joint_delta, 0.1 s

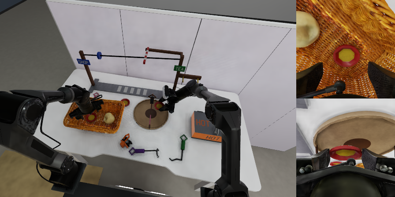R joints 15 139 -102 47 62 -107, 425 -35 53, -10 67 -74, -99 -13 1, 59. L joints -3 90 -40 16 34 -59, 273 332 85, 18 17 -97, -69 73 0, 76. Camera -95 -26 758, 62 8 -78, 17 -98 3

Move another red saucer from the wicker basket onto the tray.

R504498496499492499459 L501499500499502504499
